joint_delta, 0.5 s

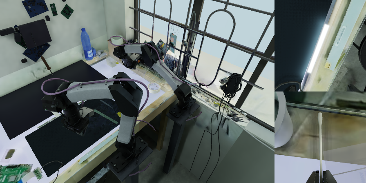R joints 1 156 135 -68 33 81, 514 -304 15, 2 -55 -84, -99 -14 7, 3. L joints 34 81 64 -73 0 104, 189 351 157, -1 0 -100, -94 -34 1, 39. Camera -330 493 856, 52 -51 -69, -70 -72 0

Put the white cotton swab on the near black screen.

R500480491529509500497
